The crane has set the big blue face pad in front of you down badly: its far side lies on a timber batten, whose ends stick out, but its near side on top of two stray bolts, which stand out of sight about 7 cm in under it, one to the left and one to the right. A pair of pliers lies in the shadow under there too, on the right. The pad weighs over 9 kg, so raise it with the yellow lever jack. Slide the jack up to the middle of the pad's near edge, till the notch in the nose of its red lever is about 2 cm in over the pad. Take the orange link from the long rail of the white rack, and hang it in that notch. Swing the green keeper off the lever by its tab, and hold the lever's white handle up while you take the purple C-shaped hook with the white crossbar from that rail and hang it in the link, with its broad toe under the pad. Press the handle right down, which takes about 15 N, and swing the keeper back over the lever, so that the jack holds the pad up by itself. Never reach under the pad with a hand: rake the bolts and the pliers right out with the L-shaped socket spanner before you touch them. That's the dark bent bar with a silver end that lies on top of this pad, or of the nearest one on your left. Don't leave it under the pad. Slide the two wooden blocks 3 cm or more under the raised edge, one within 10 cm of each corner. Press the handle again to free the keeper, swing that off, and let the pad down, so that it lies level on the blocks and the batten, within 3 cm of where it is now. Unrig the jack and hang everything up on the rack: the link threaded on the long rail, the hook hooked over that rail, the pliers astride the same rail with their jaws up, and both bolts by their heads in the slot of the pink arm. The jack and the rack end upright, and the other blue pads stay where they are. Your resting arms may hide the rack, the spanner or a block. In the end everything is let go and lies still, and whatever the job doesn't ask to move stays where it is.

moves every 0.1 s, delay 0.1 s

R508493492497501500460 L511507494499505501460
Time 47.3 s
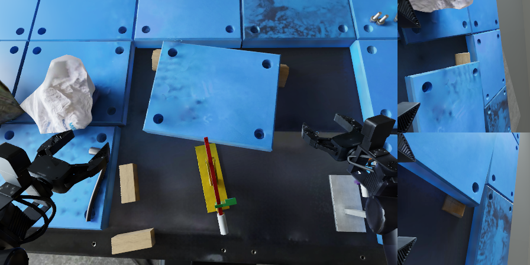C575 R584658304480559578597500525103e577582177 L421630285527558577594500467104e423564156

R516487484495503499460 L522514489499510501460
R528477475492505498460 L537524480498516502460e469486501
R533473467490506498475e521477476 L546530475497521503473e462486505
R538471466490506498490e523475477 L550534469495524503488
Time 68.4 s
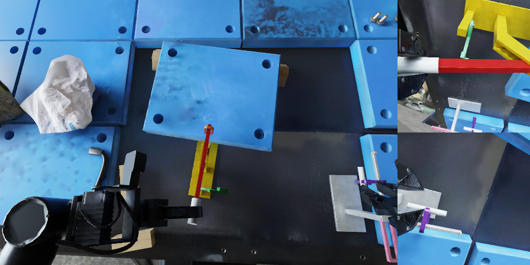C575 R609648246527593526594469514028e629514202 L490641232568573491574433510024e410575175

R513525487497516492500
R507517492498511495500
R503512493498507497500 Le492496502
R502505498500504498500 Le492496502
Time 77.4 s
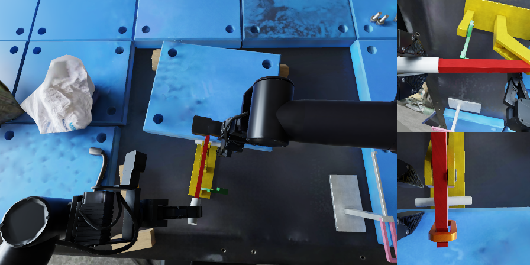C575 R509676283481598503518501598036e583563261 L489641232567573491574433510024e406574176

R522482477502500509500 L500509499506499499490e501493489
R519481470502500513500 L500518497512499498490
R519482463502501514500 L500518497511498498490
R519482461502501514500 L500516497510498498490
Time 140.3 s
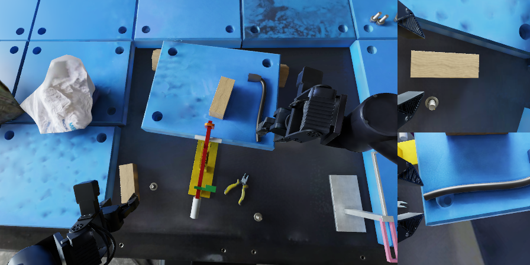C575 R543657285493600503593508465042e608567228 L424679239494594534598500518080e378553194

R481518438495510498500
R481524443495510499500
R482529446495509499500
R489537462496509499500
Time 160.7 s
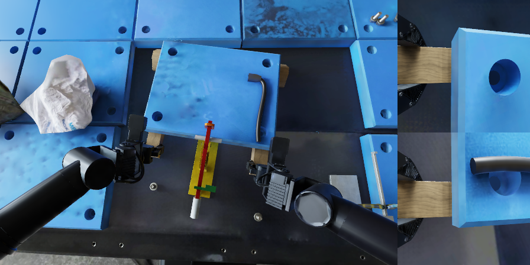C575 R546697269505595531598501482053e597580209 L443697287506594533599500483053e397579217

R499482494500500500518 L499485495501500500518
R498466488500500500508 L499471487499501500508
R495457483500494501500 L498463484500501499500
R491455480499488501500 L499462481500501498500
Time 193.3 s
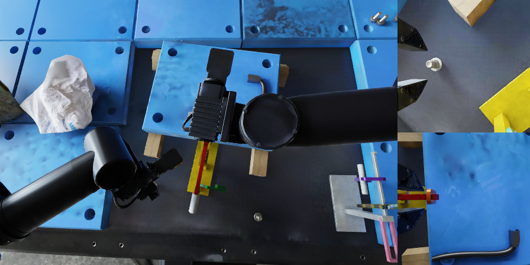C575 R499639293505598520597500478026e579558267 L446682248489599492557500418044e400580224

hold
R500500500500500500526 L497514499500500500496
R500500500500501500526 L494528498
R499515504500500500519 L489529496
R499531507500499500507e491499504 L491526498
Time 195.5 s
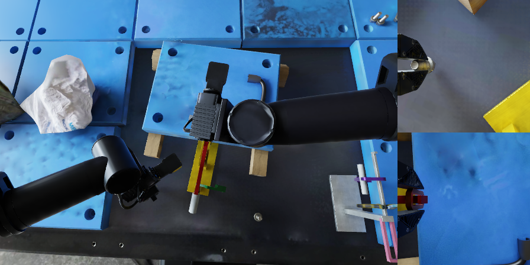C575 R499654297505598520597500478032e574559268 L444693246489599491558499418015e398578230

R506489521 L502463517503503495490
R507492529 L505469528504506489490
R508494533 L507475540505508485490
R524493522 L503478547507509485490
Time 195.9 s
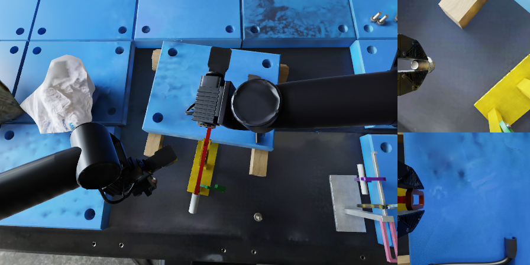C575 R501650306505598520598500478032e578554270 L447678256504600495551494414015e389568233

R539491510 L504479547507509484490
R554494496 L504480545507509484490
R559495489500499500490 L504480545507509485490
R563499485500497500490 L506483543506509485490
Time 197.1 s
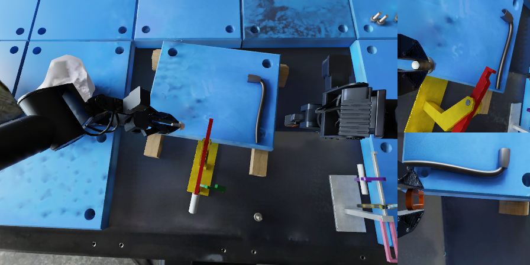C575 R569651295501598521600501492032e621535239 L474662301572570502506497400015e390564243

R565504488500497499490 L539505516503505488490
R563504489500497499490 L538506511502504492490
R562505490 L537507509501502495490
R558507492500499499490e506495478 L537506506501502497490
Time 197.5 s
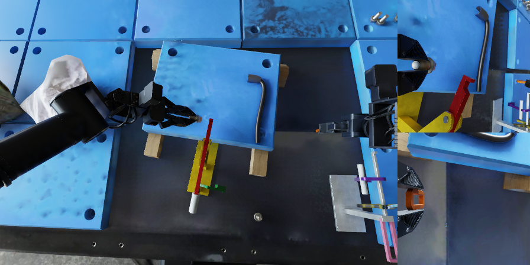C575 R594653291500598521600501497032e626530228 L489664306580560500501499400015e403573247

R556508493 L535508502
R553510493 L530509500
R551511494 L525511499
R548511493 L514512500
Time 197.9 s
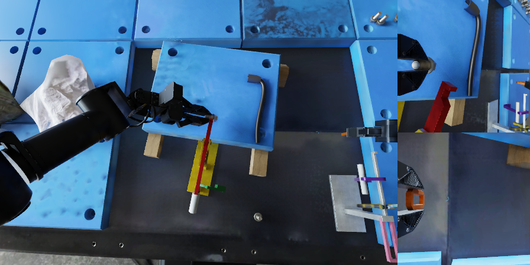C575 R613656289499598522600501498032e628529223 L500668306581559500500500400015e412577250

R547511492 L506512500e517508499
R530508484 L501508500e510506498
R513505477 L502502499
R502503482
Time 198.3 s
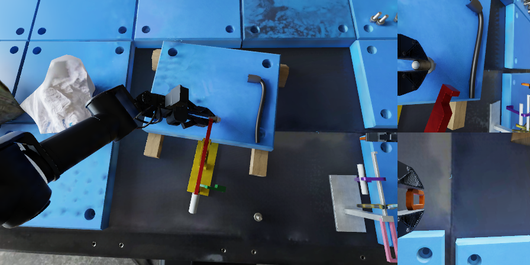C575 R627660284501598521600500498032e628529221 L502671306580559500500500400015e417580250

R501501492
hold
hold
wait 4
R500499496 L499500500500500499520
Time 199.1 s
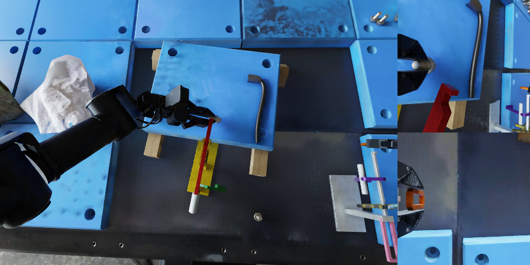C575 R628660282500598521600500497032e629528218 L503671306581559500500500400015e417580250

R499499490 L499500500500500499520
R500500485 L499501501500499500517
R500502482 L500501500500499500507
R500502482 L487493501
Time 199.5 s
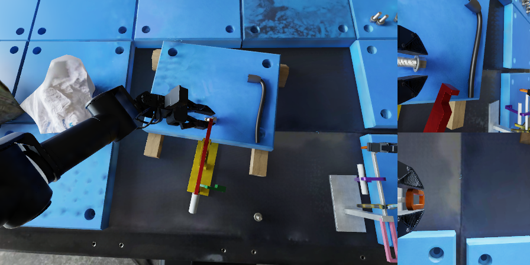C575 R627660278500598521600500498032e629527216 L503671306581559500500500400032e416579250

R500501481 L474485503
R501504485 L462482505500499502500
R501507489 L460481503500498502500
R500510494 L453480501499495504500
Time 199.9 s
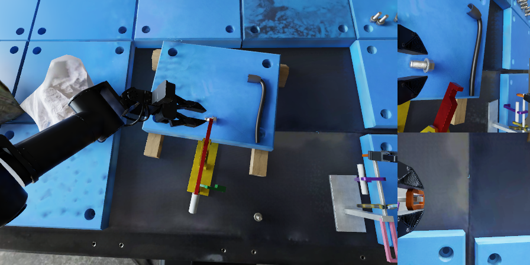C575 R627661272500598521600500497032e629526213 L491663308581559501501500400033e404574246

R500511497 L446480498498492506500
R499507499 L442479495498490507500
R499503499 L440481492498489508500
L441484486497489509500e461467469
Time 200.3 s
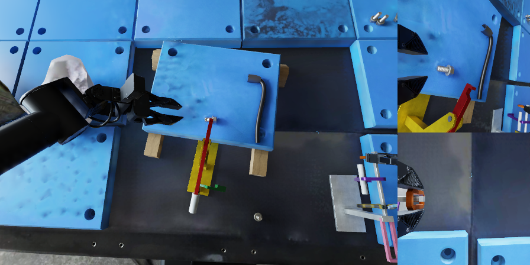C575 R627664271501598521600500498032e629527214 L469655307574566510515498401033e387563238

L442487481497489509500e465465468
L444491474497488508500
L443495469496488509500
L443496468496489509500
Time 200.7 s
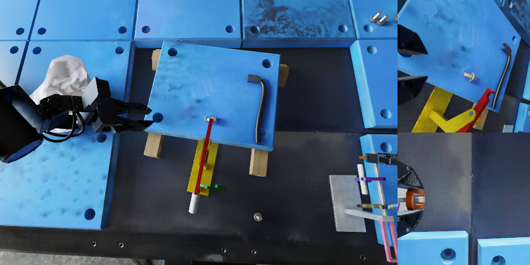C575 R627664271500598521600500498032e629527214 L449650301565574519531497405033e375549229

L444495468496489509500
L444495468496488509500
L444496466496489509500
L451498469496491508500
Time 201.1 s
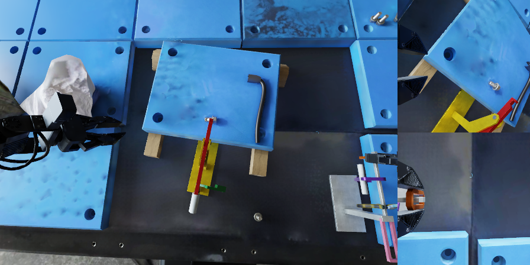C575 R627664271500598521600500497032e629527214 L428647290552581526547498412033e368530223

L459498474497492507500
L472498482498494505500
L480499487498496504500
L491500494
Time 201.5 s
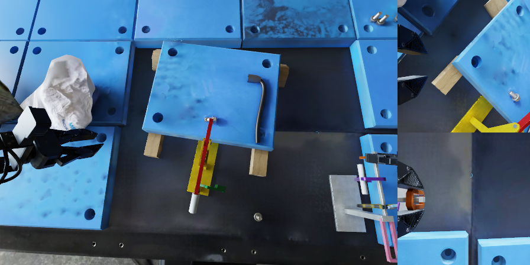C575 R627664271500598521600500497032e629527214 L413645281541586529557500418033e366517221

L497501497
L499501498
L498501498
L498501498
L499501498
L499501498
L499501498
L498501498
L498501499
hold
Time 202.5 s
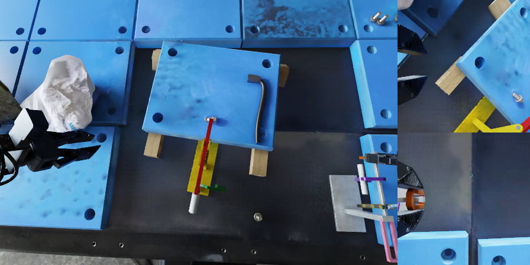C575 R627664271500598521600500497032e629527214 L412645281541587529557500418033e366516221

hold
R500500500500500500514
R500500500500500500514
R500499499500500500511
R500499499500500500505
R500485496
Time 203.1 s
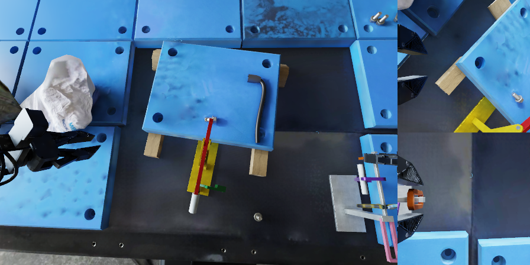C575 R627664271500598521600500497043e629526213 L412645281541587529557500418033e366516221

R500470493
R487470486504498500500
R471478478507496501500
R457492464506495503500
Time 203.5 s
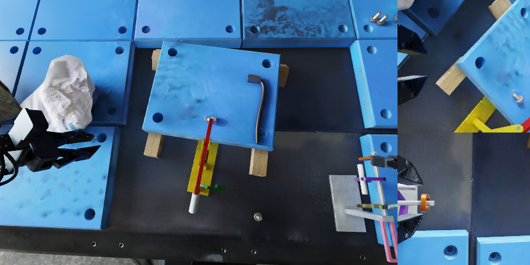C575 R621654266500597526600500501044e630520204 L412645281541587529557500418033e366516221

R454500459506494502500
R451503456506494503500
R451503455506495503500
R453503455506495502500e501501504
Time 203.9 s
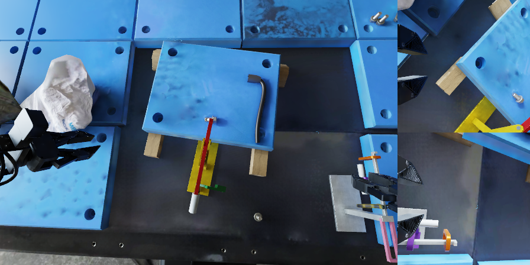C575 R605653253496593536600501508044e629517197 L412645281541587529557500418033e366516221

R451504455505494503500e502508511
R449506452504493504500
R451506454505494503500
R453511457506494503500
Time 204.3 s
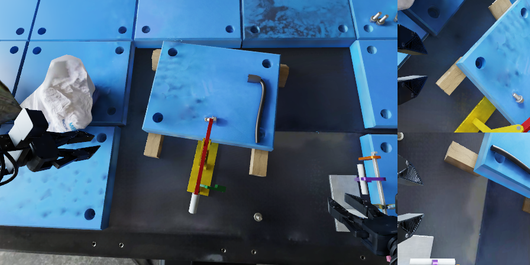C575 R584654237490587548598502518044e629526202 L412645281541587529557500418033e366516221

R453516458506493503500
R455522461506492503500
R456526464506492503500
R461532469507492503500e471561498
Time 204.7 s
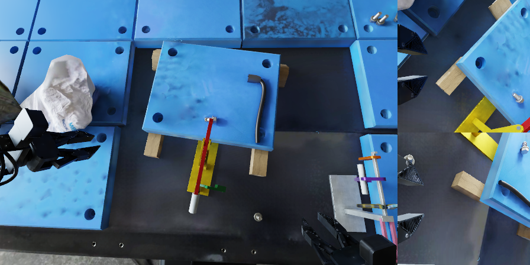C575 R566662224482581556596502527044e623548210 L412645281541587529557500418033e366516221

R463535474507492503500e467555488
R470538478507494502500
R470539482508493502500
R475534485507494501500
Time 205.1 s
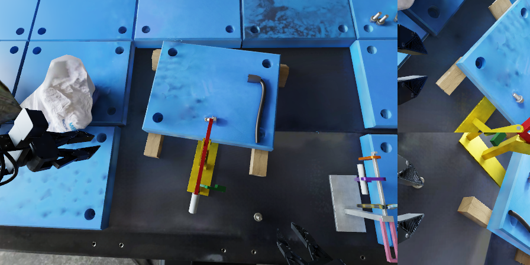C575 R554675217475574562593502536044e611567208 L412645281541587529557500418033e366516221

R479528487506495501500
R486519490504497501500
R490513493502498501500
R496507497
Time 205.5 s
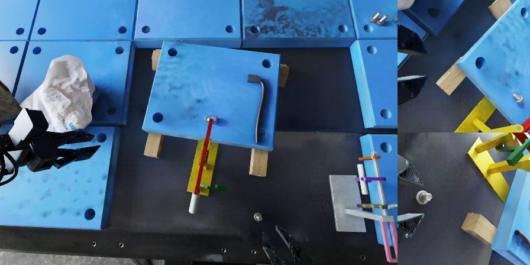C575 R547685213470569566591500541044e598579201 L412645281541587529557500418033e366516221

R499502499
hold
hold
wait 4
R495509510500500500490
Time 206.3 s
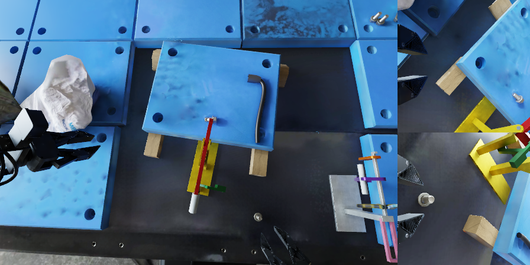C575 R546686212469568566591500542044e595581200 L412645281541587529557500418033e366516221

R491519519500500500490
R488520523501500500493
R490518521
R493513516
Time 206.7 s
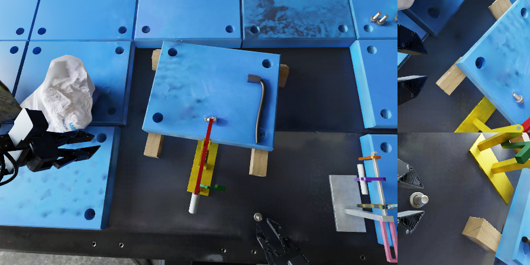C575 R543693218469568566591501542035e591583200 L412645281541587529557500418033e366516221

R495509511
R497505505
R499502501
hold
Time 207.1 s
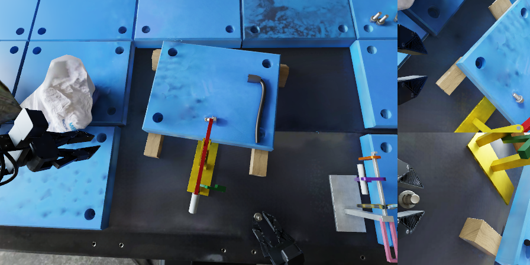C575 R542696222469568566591500542035e588585200 L412645281541587529557500418033e366516221

hold
hold
hold
R500500500500500500465
R500500500500500500465
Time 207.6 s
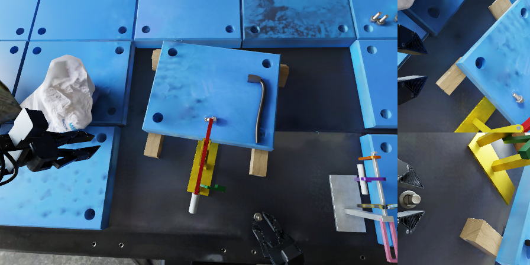C575 R542696222469568566591500542030e588585200 L412645281541587529557500418033e366516221

R500499500500500500477
R500499500500500500486
R500487502496500499486
R501475503493501497486
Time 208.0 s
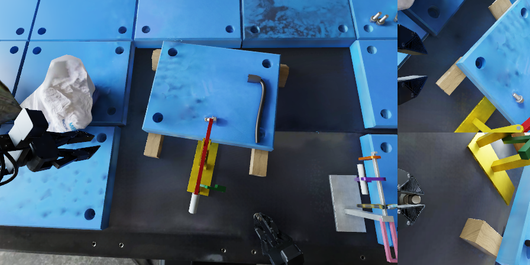C575 R541695221470571564591500542015e592582204 L412645281541587529557500418033e366516221

R501480512483504495490
R498493515473506492490
R495494522472507492490
R493494524473507493490e516476537
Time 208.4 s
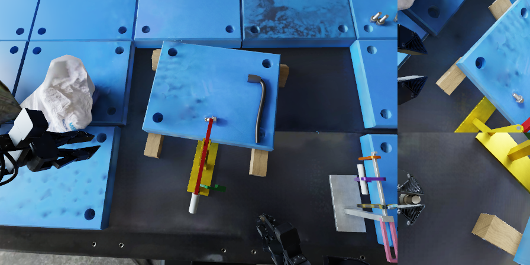C575 R543692222483590541594502535015e604573218 L412645281541587529557500418033e366516221

R495496523473506493490e507482534
R495497526473507492490
R494498527474506492490
R493499529475506492490
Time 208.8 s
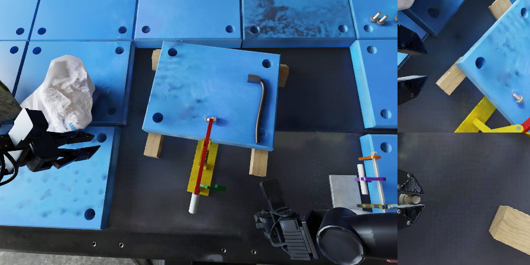C575 R542692226499600492597503522015e604567235 L412645281541587529557500418033e366516221

R497507525482504493490
R498513522489502496490
R501514508494501498490e483510506
R502513506e491509498
